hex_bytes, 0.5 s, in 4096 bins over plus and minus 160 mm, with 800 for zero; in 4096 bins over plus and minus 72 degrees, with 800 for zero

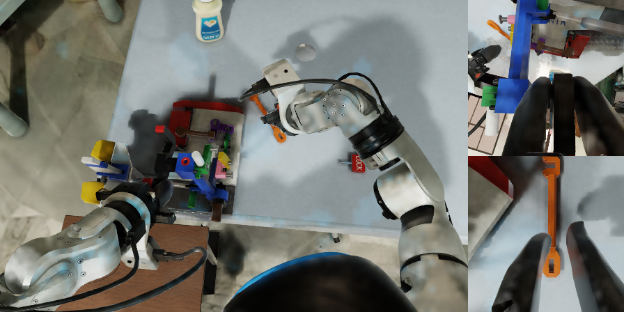R 80 613 311, -24 88 42, 88 1 48, 22. L -106 509 149, 24 73 64, -97 22 11, 12. Camera 661, 0 94 35, 100 0 0

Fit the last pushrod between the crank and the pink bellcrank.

8097E08B67FD7FE7FCA74800800800800800800FFF
